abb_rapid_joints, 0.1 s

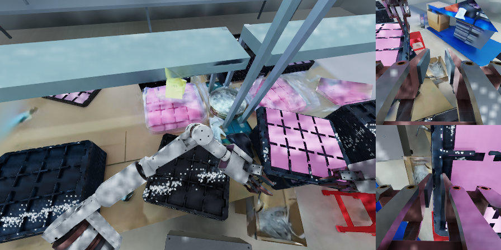R joints 145 -69 -106 -79 35 126 -70, 582 -356 228, 3 5 -100, 100 -9 2, 12. L joints -134 -85 145 -76 -93 69 66, 530 -84 298, -32 -83 -46, -93 37 0, 24. Torso joints 644. Base. Camera 452 186 772, 52 2 -85, 9 -100 3
T_ROB_R: MoveAbsJ [144.7,-69.0,-105.7,-78.9,34.9,125.6,-70.2], vmax, fine, tool0;
T_ROB_R: g_MoveTo 11.6;
T_ROB_L: MoveAbsJ [-134.4,-85.1,144.7,-76.2,-93.3,69.1,66.0], vmax, fine, tool0;
T_ROB_L: g_MoveTo 24.3;
Set_torso [644.0];
Set_base [0.0,0.0,0.0];

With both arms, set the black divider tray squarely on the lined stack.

T_ROB_R: MoveAbsJ [144.2,-68.4,-102.5,-74.6,30.8,122.6,-81.1], vmax, fine, tool0;
T_ROB_R: g_MoveTo 0.0;
T_ROB_L: g_MoveTo 25.5;
